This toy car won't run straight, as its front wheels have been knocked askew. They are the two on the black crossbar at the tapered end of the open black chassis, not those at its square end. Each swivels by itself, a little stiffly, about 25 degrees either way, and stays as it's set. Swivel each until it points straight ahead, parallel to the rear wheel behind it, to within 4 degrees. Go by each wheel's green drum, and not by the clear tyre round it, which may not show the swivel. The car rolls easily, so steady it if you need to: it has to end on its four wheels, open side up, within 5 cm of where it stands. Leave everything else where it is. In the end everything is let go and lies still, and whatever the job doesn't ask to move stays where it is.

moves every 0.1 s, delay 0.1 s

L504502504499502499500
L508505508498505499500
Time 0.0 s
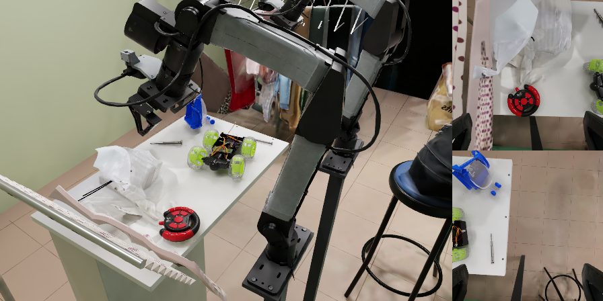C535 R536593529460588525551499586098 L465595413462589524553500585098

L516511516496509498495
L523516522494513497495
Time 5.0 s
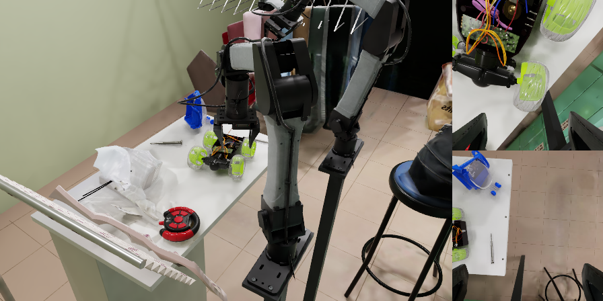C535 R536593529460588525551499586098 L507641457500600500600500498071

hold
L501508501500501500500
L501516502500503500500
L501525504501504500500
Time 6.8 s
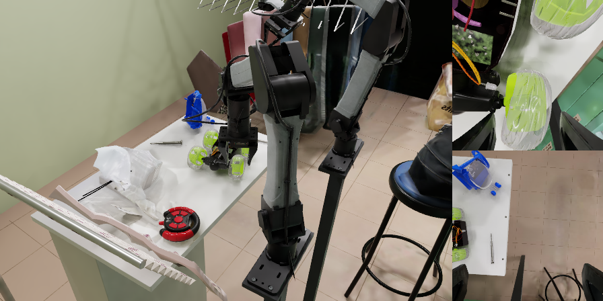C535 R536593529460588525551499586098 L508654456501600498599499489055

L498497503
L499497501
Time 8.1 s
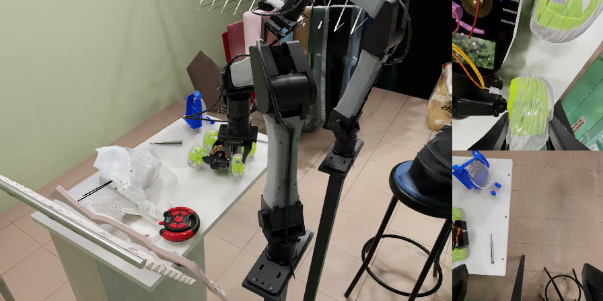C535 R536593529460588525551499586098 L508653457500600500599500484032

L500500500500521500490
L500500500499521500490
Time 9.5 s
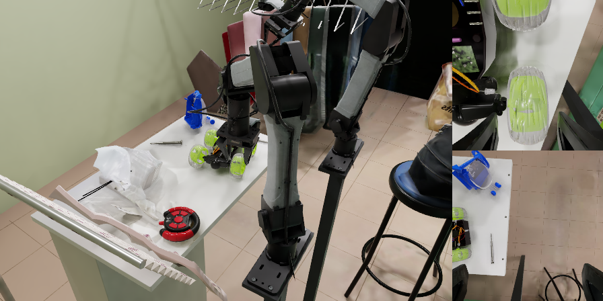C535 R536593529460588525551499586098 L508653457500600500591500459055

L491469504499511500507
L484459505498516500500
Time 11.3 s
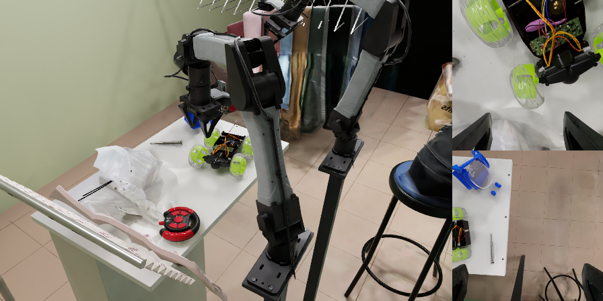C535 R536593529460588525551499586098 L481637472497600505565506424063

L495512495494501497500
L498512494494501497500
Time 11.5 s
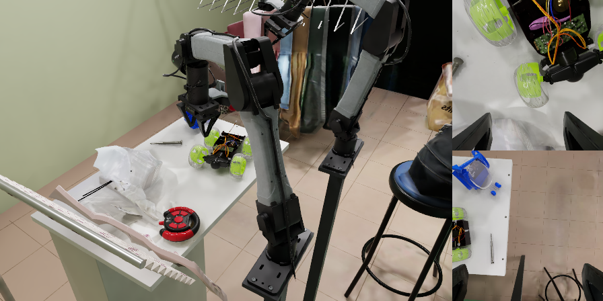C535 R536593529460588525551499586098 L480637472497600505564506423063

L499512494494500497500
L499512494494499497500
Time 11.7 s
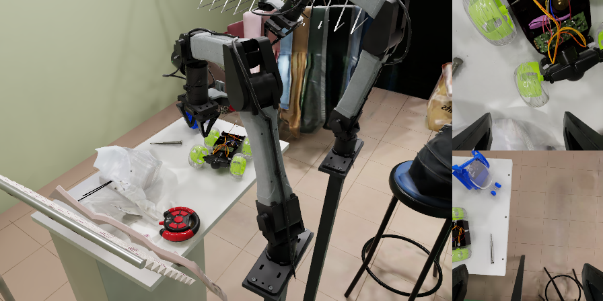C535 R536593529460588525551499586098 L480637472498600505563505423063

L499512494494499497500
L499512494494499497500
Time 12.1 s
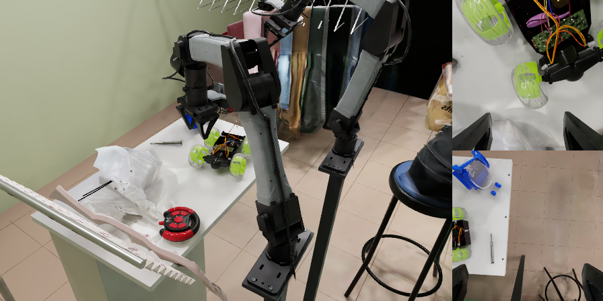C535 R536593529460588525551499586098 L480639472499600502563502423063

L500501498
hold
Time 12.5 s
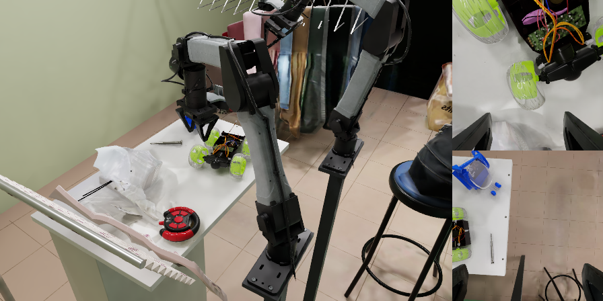C535 R536593529460588525551499586098 L480640471500600500564500423063

hold
L499509502500498500500
L498518504500496500500
L497527505500494500500
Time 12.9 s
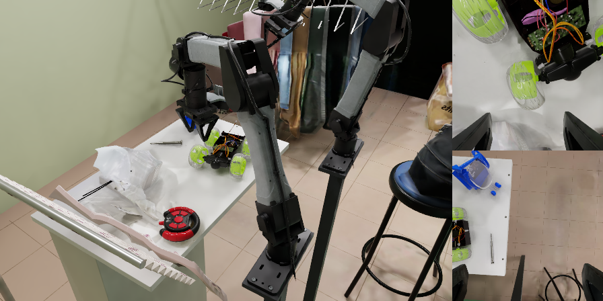C535 R536593529460588525551499586098 L480641471500600500564500423063

L496535506500492501500
L496534505501492501500
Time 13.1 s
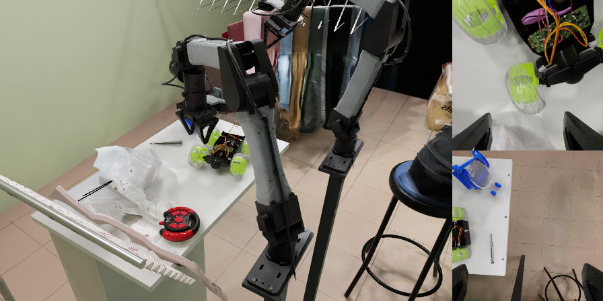C535 R536593529460588525551499586098 L480644471501600499565498424063

L496529505502492502500
L497520504503493502500
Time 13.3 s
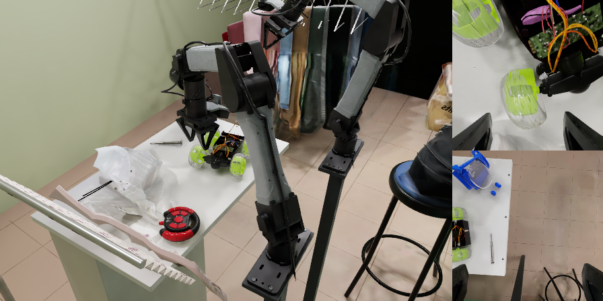C535 R536593529460588525551499586098 L480649470502600497567497426063

L497514503503494502500
L497510503503495502500
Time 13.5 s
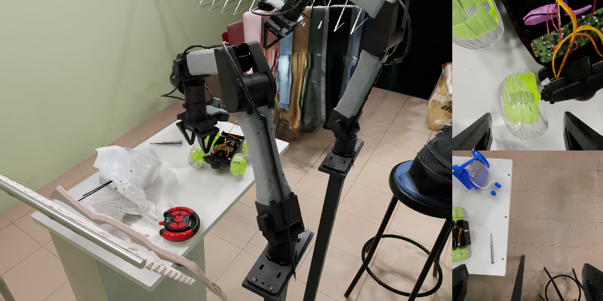C535 R536593529460588525551499586098 L480651470502600497569497427063

L498507503503496502500
L498505503502497502500
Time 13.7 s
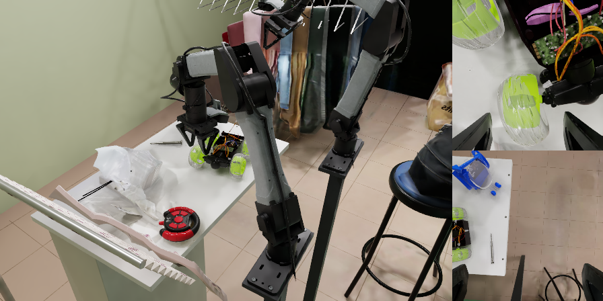C535 R536593529460588525551499586098 L480652470502600498570497428063

L498503503502497502500
L498503503502498502500
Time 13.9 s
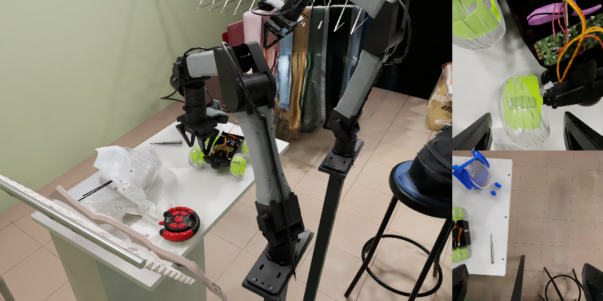C535 R536593529460588525551499586098 L480652470502600498570497429063

L498503502502498502488
L499503502502498501488
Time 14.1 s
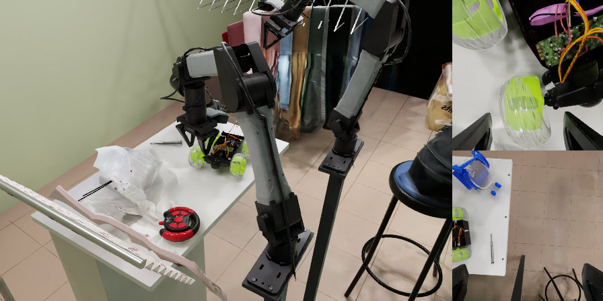C535 R536593529460588525551499586098 L480653471501600498571498429061

L499500501501499501493
L499498502
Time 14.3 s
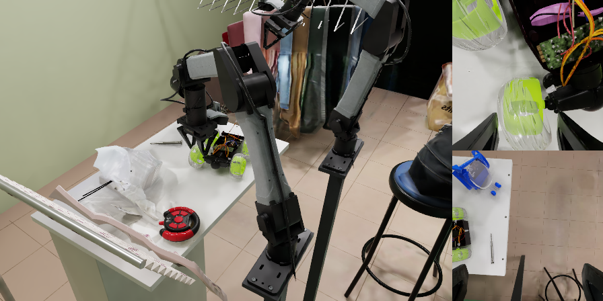C535 R536593529460588525551499586098 L480654471501600499571498430052

L499497501
L500497500
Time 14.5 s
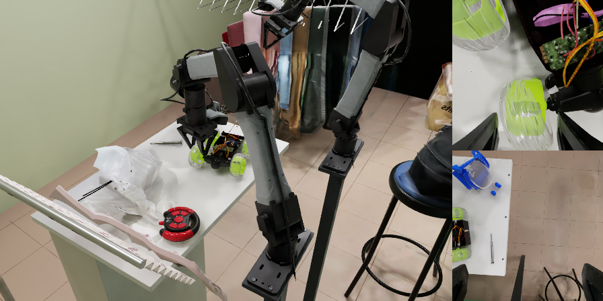C535 R536593529460588525551499586098 L480654471501600499572499430052

L500498500501500501471
L500497500501500501471
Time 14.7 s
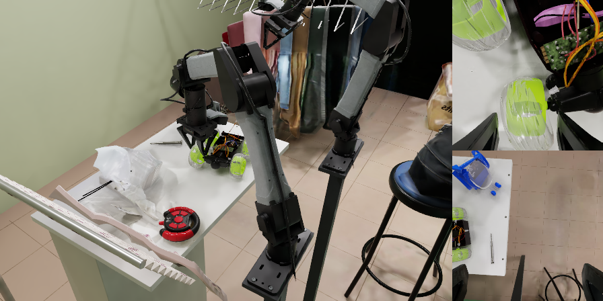C535 R536593529460588525551499586098 L480654471501600499572499430045

L500497500500500500484
L500497500501500500492
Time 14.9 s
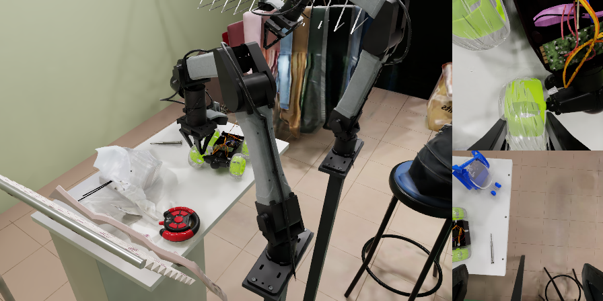C535 R536593529460588525551499586098 L480654471501600499572499430032

L500497500501500500492
L500497500501500500492
L500497500500496501490
L500497500500492501490
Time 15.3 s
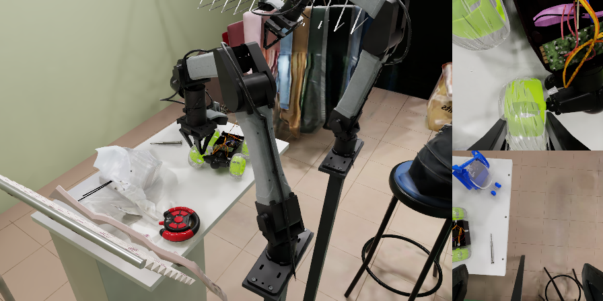C535 R536593529460588525551499586098 L480654471501600499572499431032

L500497500500486501490
L501497500501482500490
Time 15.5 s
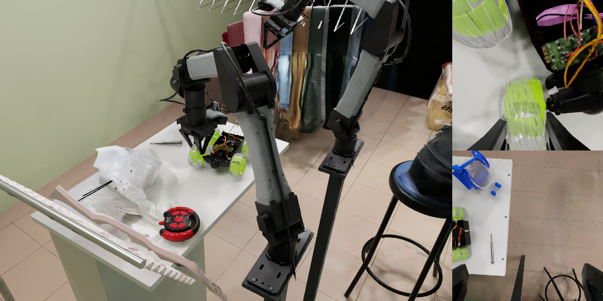C535 R536593529460588525551499586098 L480654471501600499575499433032

L501497500501479500490
L501497500501477500490
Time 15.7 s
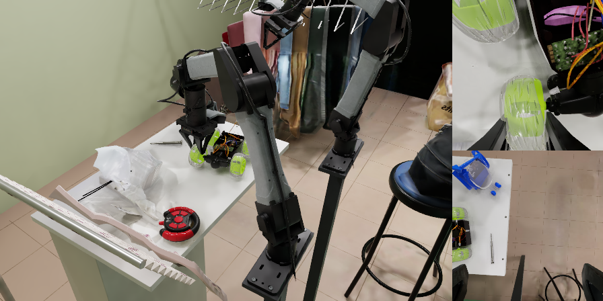C535 R536593529460588525551499586098 L480654471501600499580499440032

L500497501501479500490
L500497501501481500490
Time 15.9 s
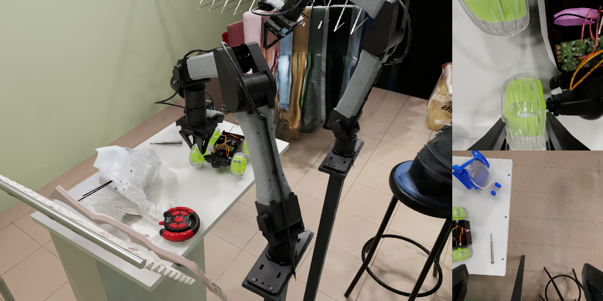C535 R536593529460588525551499586098 L480654471501600499586499449032

L500497501501486501490
L500497501501491501490
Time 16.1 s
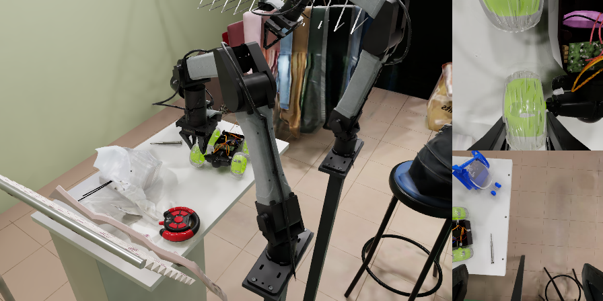C535 R536593529460588525551499586098 L480654471501600499590499456032

L500497501501495500490
L500497501
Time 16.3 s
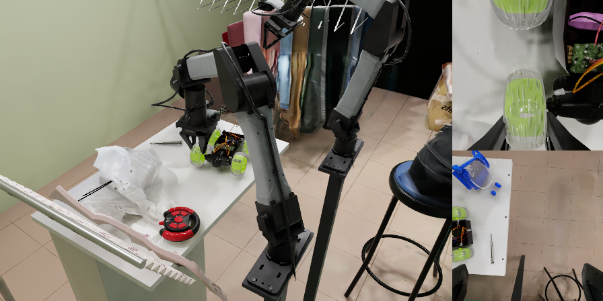C535 R536593529460588525551499586098 L480654470501600499592499460032

L500497501501499500523
L500497501501500501523
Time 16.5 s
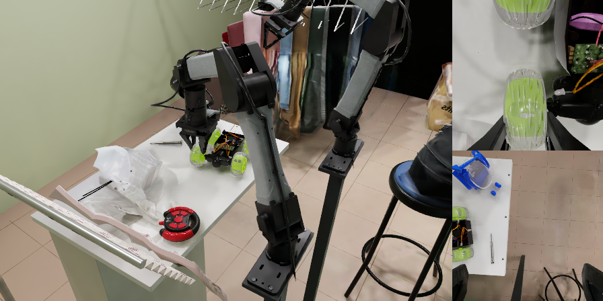C535 R536593529460588525551499586098 L480654470501600499592499461035

L500498501501500500516
hold
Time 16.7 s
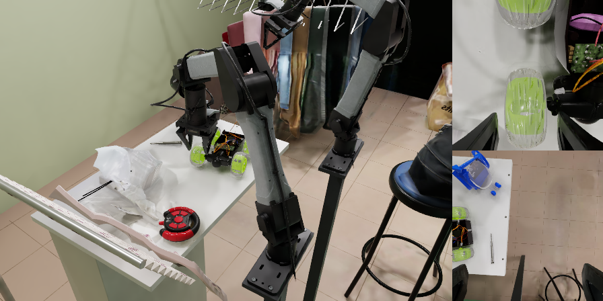C535 R536593529460588525551499586098 L480653471500600500592500462053

hold
L500502500
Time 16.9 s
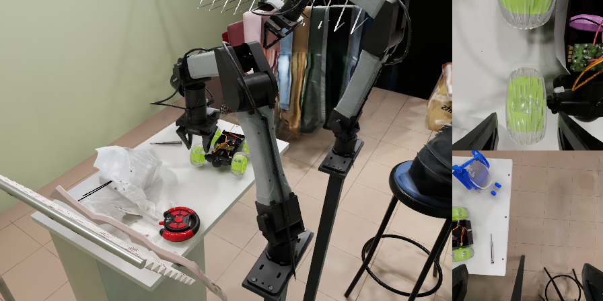C535 R536593529460588525551499586098 L480653471500600500592500462053

L501492501502501499510
L501481501504501498510
L507459500510501495508
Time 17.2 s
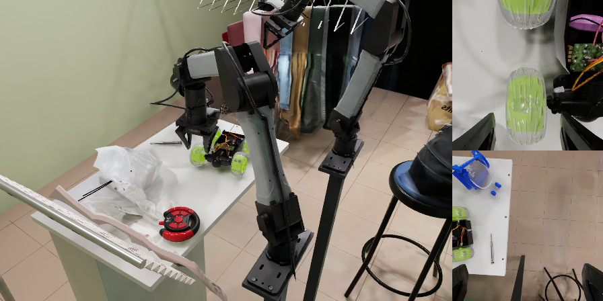C535 R536593529460588525551499586098 L480653471500600500592500462060

L514439500515501493500
L527428498518502492500
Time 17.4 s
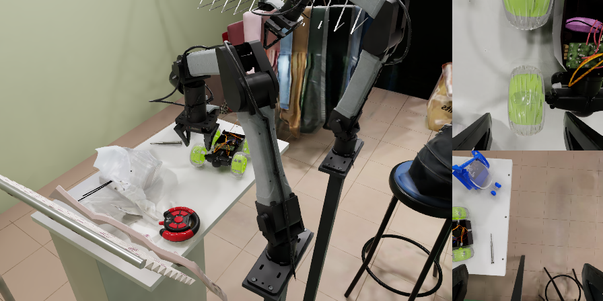C535 R536593529460588525551499586098 L480648471501600505593501463064

L540428497519503491500
L545445495515504490500
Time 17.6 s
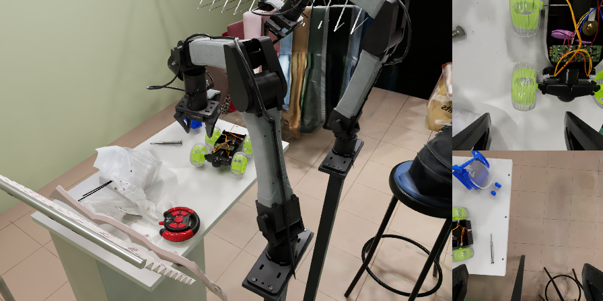C535 R536593529460588525551499586098 L482636471502599516593504464065

L544462495511503489500
L536483496506503489500
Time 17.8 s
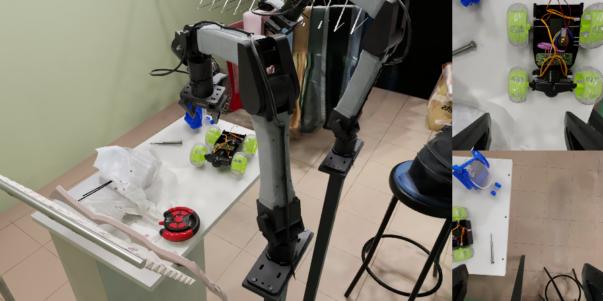C535 R536593529460588525551499586098 L487625470503596527593507463065

L528496497502502490500
L518502498499501492500
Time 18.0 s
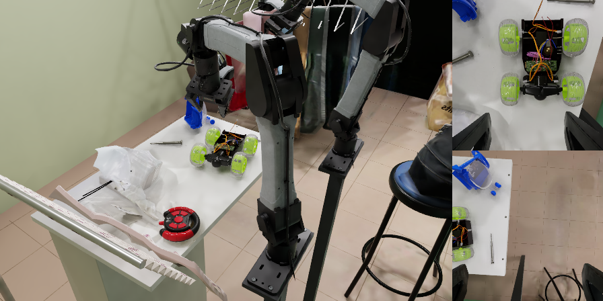C535 R536593529460588525551499586098 L491622470506595530592506462065

L514502499499501494500
L512501499499502495500
